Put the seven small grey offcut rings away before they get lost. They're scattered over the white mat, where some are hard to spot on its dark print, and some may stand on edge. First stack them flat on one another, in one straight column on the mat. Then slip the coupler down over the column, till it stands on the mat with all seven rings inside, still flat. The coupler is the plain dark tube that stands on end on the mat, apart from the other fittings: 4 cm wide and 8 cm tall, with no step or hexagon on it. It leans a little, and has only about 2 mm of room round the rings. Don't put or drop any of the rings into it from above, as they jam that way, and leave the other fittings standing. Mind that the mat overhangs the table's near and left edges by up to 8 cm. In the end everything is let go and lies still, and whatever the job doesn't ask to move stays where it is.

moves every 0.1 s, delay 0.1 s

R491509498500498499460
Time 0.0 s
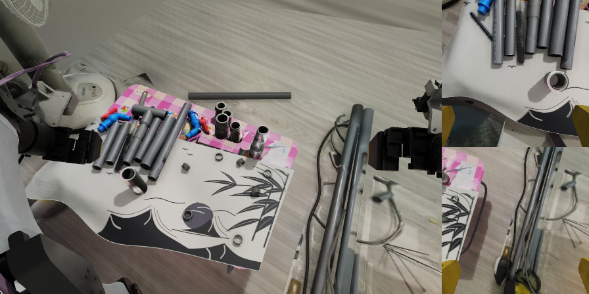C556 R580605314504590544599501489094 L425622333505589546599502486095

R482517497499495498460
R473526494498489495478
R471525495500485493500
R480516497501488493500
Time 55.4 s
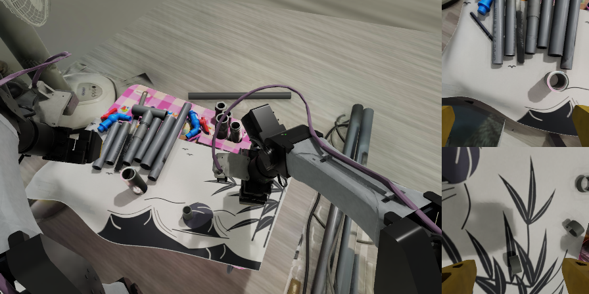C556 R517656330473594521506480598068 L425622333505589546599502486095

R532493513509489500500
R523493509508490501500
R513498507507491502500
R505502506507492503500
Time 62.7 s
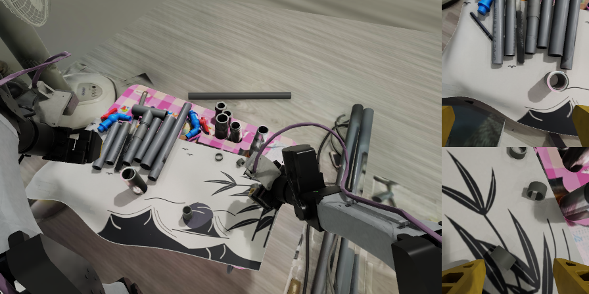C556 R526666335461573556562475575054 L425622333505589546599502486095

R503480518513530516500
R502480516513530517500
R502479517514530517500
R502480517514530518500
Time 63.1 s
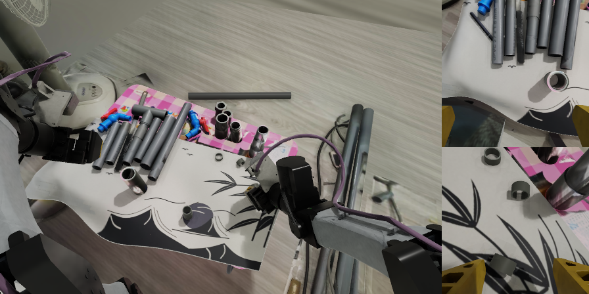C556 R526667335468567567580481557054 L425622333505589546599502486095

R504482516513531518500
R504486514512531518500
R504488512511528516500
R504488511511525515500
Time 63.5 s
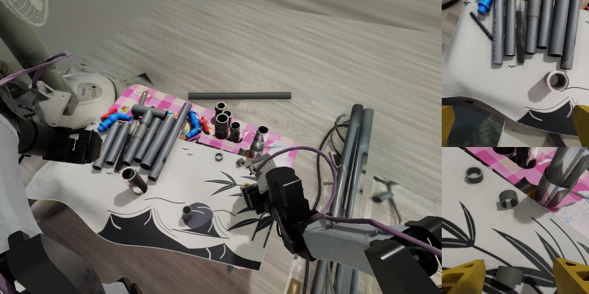C556 R524667336476559577593491536054 L425622333505589546599502486095

R505486511510519511500
R504487510509514508500
R503488509509510506500
R501492507507507504500
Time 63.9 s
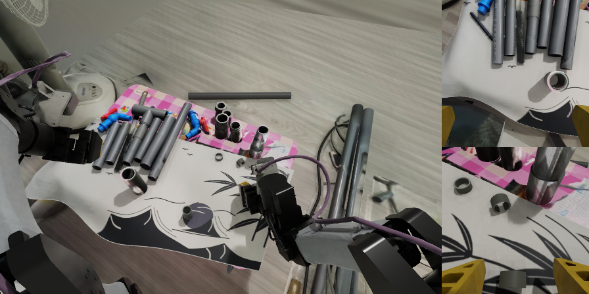C556 R524668336482556581597497523054 L425622333505589546599502486095

R501494505506506503500
R500493506506505503500
R500490506507505503500
R501489507506505502500
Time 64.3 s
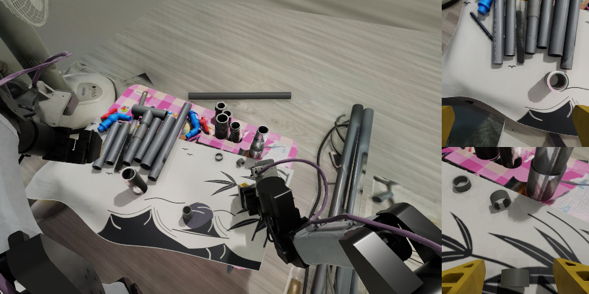C556 R524670336482555582598499522054 L425622333505589546599502486095

R501488507506505502500
R502488507506505502500
R502488507506505502500
R502488507506505502500
R502488507506505502500
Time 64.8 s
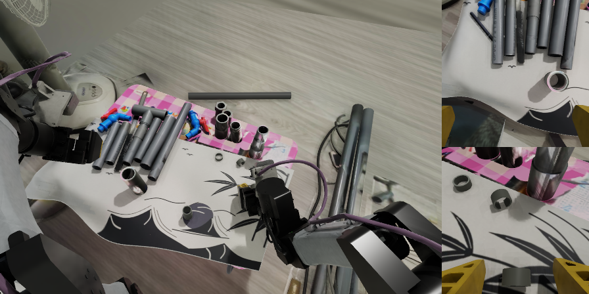C556 R524670336482555582598499522054 L425622333505589546599502486095

R502488507506505502500
R502490506505504502500
R502492505504503501500
R501492505504503501500
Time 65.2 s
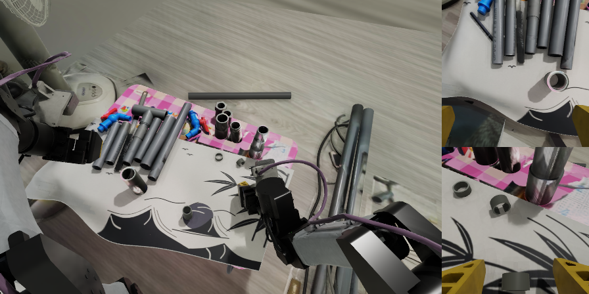C556 R524669336483553583598499521054 L425622333505589546599502486095

R502493504504503501500
R502493504503503501500
R502493504503503501500
R502494504503503501500
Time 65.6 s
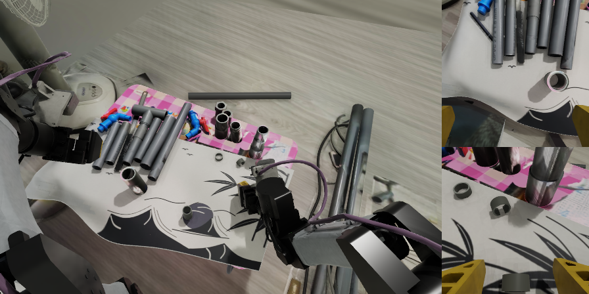C556 R524669336483552583598499521054 L425622333505589546599502486095

R502494504503503501500
R502493504503503501500
R502494504503503501500
R502494504503503501500
R502494504503503501500
R502494504503503501500
R502493504503503501500
R501494504503503501500
R501495503
R500496502
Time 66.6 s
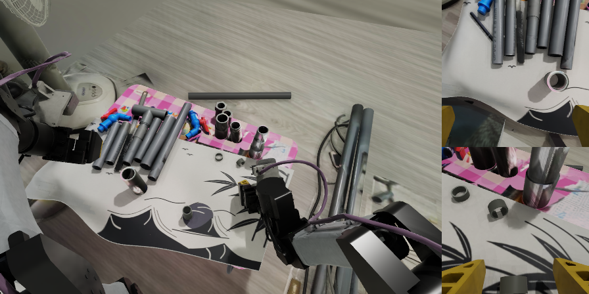C556 R524668337484551584598500519054 L425622333505589546599502486095

R500496502
R499497502
R499497501
R499497501
R499499501
R499502500501500500500
R498505499
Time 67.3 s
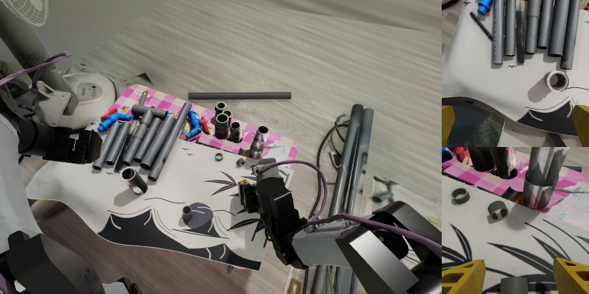C556 R524668337484551585598500518054 L425622333505589546599502486095

R498507498501499500500
R498504499
R498503500
R496501500502499501500
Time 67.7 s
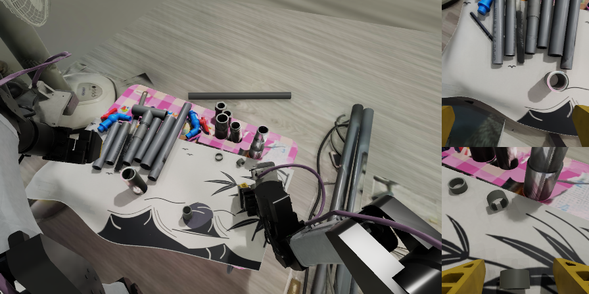C556 R524671336484552584598499519054 L425622333505589546599502486095

R497502500
R497503500
R498502500
R498502500
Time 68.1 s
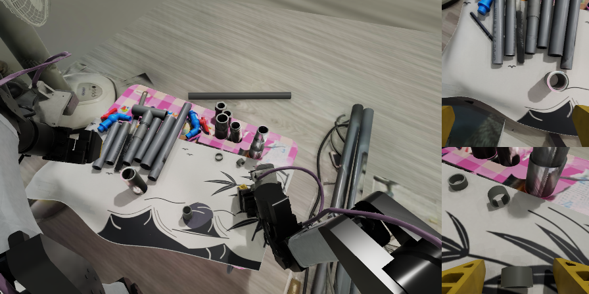C556 R524673336484552584598499519054 L425622333505589546599502486095

hold
R498499501
R498498501
R499498501
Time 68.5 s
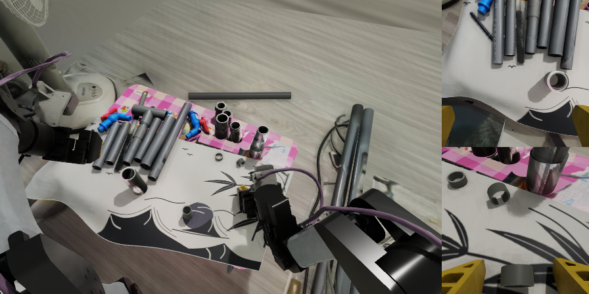C556 R524673336484551584598500519054 L425622333505589546599502486095

R499498500
R499498500
R499498500
R499498501
R499498501
R499498501
R499498501
R499498501
R499498500
R499498500
hold
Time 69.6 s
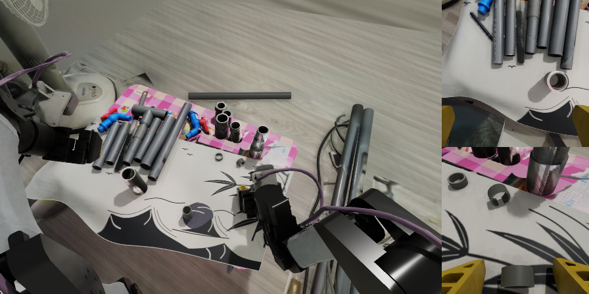C556 R524673336483551585598500519054 L425622333505589546599502486095

hold
R499499500500499500460
R499499500500499500460
R499499500500499500478
R499499500500499500493
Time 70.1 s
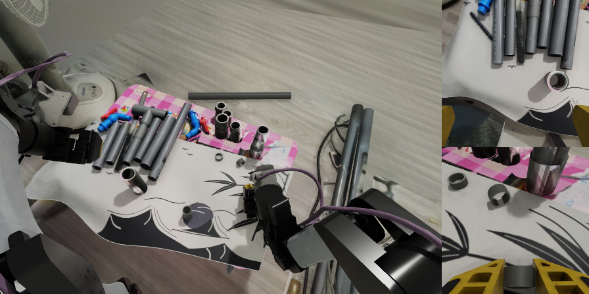C556 R524673336483551585598500519021 L425622333505589546599502486095

R499499500500499500493
R499499500500499500493
R500490500499499499490
R500481500497498498490
R501475500491494495490
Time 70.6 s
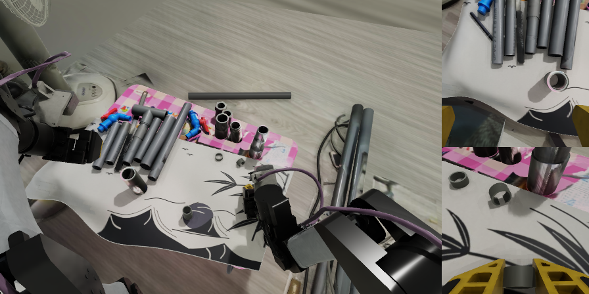C556 R523673335483551584598500520021 L425622333505589546599502486095

R500473502487491492490
R500480500481489489490
R501491494477488486490
R501499487473487485490
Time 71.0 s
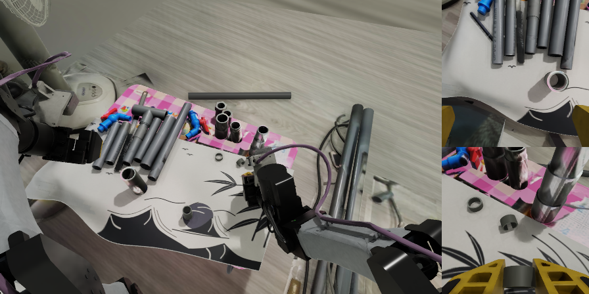C556 R522660339479557580596497527021 L425622333505589546599502486095

R502500483472487484490
R499499482473486485490
R496497481474486486490
R495508479473485487490
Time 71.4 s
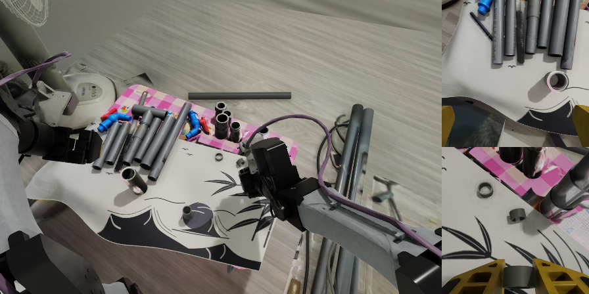C556 R520656338479574564591492540021 L425622333505589546599502486095

R494521478472485487490
R496532476471484487490
R496533477472484488490
R494528480480488493490
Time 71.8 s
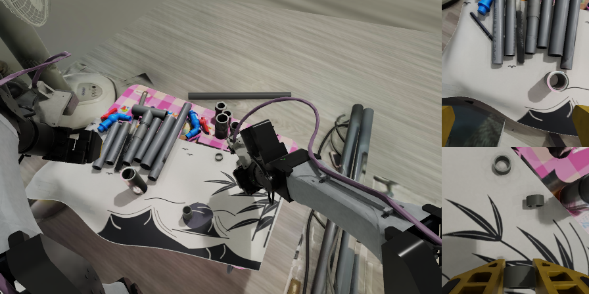C556 R517660336481588543584492554021 L425622333505589546599502486095

R492524482487492497490
R493518484492495500490
R492517486494496501490
R493518488495497501490
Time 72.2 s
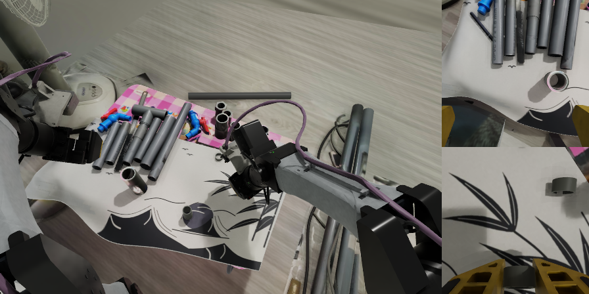C556 R515666333481593532580496560021 L425622333505589546599502486095

R494518490495497500490
R494516492496498501490
R494514493496498501490
R495512493496499501490
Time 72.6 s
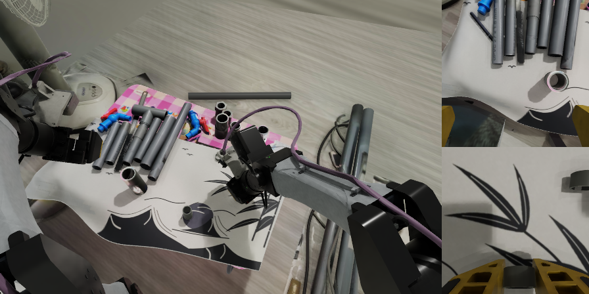C556 R514669331480593530579497562021 L425622333505589546599502486095

R495512492496499500490
R496512492496499500490
R497512492496499500490
R499512493496500500490
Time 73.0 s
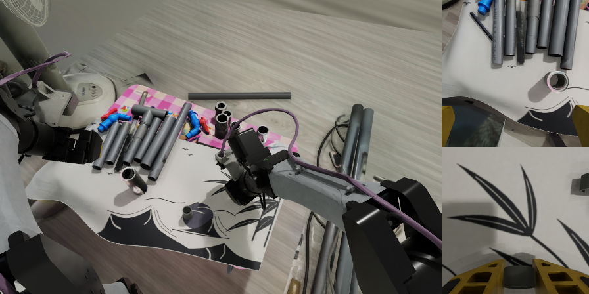C556 R512671331479593529578498563021 L425622333505589546599502486095

R499510493496500500527
R499508493496500500527
R500507493496500500519
R500507493496500500500
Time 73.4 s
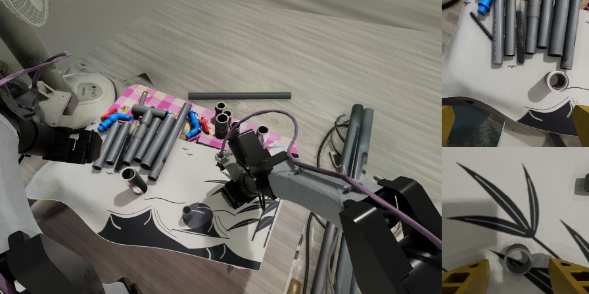C556 R512672331478593529578498563047 L425622333505589546599502486095

R500508493496500499500
R500508493496500499500
R500508492496500499500
R500507493496500499500
R501507493496500499500
R501507493496500499500
R501507493496500499500
R501507493496500499500
R501507493496500499500
R501507493496500499500
R501505493497500499500
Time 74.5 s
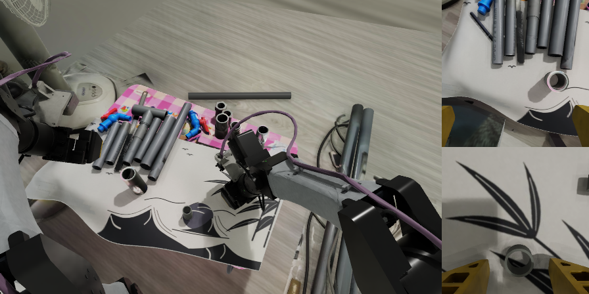C556 R512672331478593529578499563047 L425622333505589546599502486095

R501503494
R500502495
R501501496
R501501497
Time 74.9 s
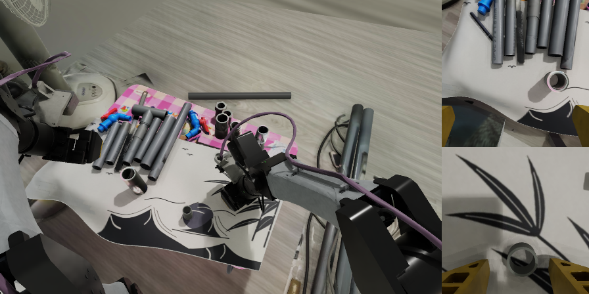C556 R512673330479594527577499563047 L425622333505589546599502486095

R501501497
R501501497
R501501497
R501501497
R501501497
R501501498
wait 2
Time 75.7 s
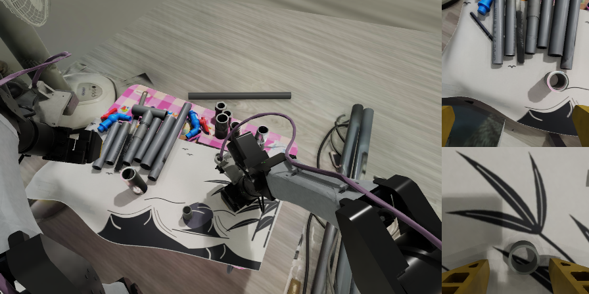C556 R512674329479594527578499563047 L425622333505589546599502486095

hold
R499500502501500501500
R498501504502500503500
R497501506503500503500
R495500509505500504500
R495498511505501503500
R495498511504501503500
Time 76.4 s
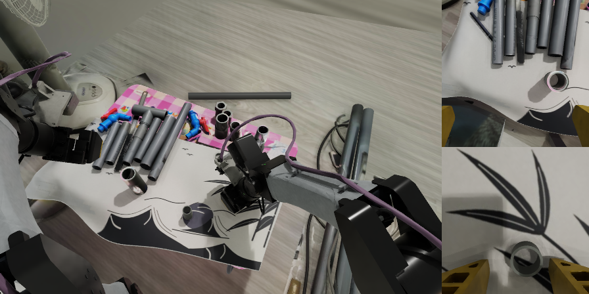C556 R512674329477594527577500563047 L425622333505589546599502486095

R496498510503501502500
R497498508503500502500
R497498508
R498498507
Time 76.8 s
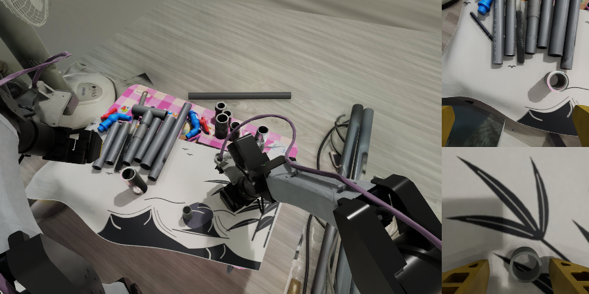C556 R511674330477593529578500563047 L425622333505589546599502486095

R498498507
R498498506
R498498506
R498498506
R499498506
R498498506
R499498506
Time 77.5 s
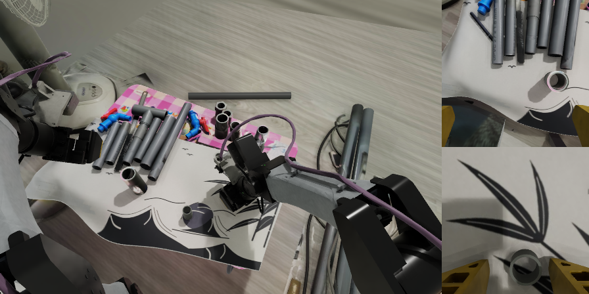C556 R511674330476593529578500563047 L425622333505589546599502486095

R499498505
R499498505
R499498505
R499498505
R499498505
R499498505
R500498504
R500498504
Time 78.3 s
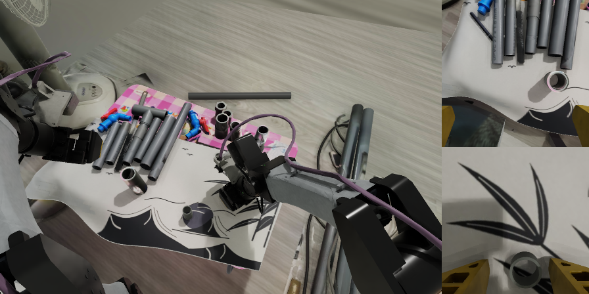C556 R511674331476592530578500563047 L425622333505589546599502486095

R499498503
R499499502
R499498502
R500498502
R500498502
R500498502
R500498502500500500466
R500498502500500500466
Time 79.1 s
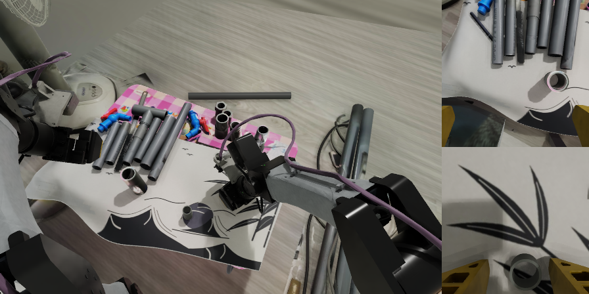C556 R510674331475592530578500563040 L425622333505589546599502486095

R500498502500500500482
R500498502500500500493
R500498502500500500493
R500498501500500500493
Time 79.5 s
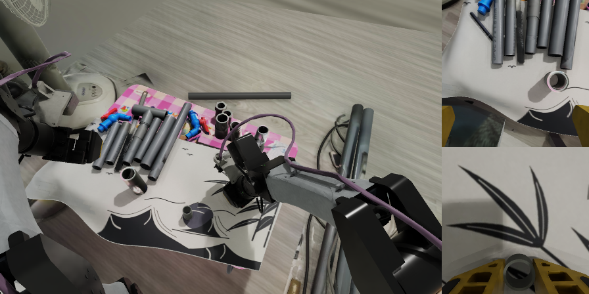C556 R510674331475592530578500563021 L425622333505589546599502486095

R499486500501498499490
R498474499501496498490
R491460497502489496490
R485450494504483495490
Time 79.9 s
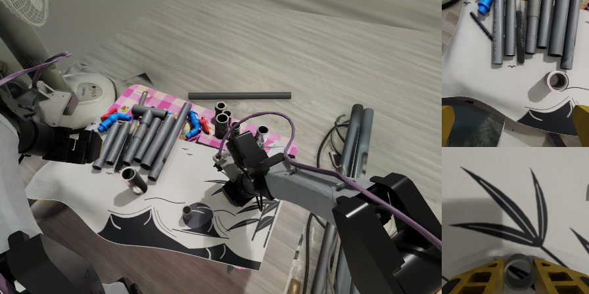C556 R510673331476593528577500564021 L425622333505589546599502486095

R474446485505477495490
R468449476503473496490
R464456471501472496490
R463461470500472497490
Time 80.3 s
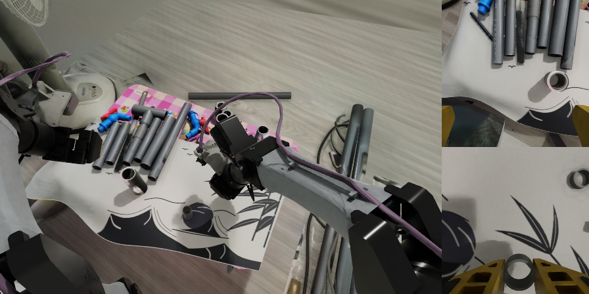C556 R500659329473592527561495579021 L425622333505589546599502486095

R463474469499473497490
R465487471499476498490
R477499476498482497490
R485512482497488498490
